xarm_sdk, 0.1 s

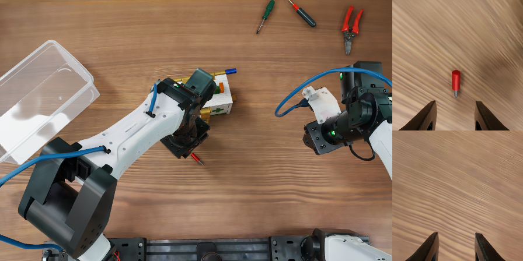R 248 -244 136, 12 10 -99, 37 -93 -5, 30. L 251 39 65, -12 -12 -99, 70 -72 0, 31. Camera 62 27 786, 31 0 -95, -2 -100 0
right.set_servo_cartesian([248.0, -243.8, 135.7, -177.1, -8.7, 21.3])
right.set_gripper_position(269)
left.set_servo_cartesian([250.5, 38.7, 65.3, 179.8, 9.7, 44.0])
left.set_gripper_position(281)

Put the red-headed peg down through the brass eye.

right.set_servo_cartesian([253.9, -253.1, 146.2, -179.5, -10.3, 21.7])
right.set_gripper_position(275)
left.set_servo_cartesian([250.4, 38.8, 65.4, 179.8, 9.7, 44.0])
left.set_gripper_position(271)
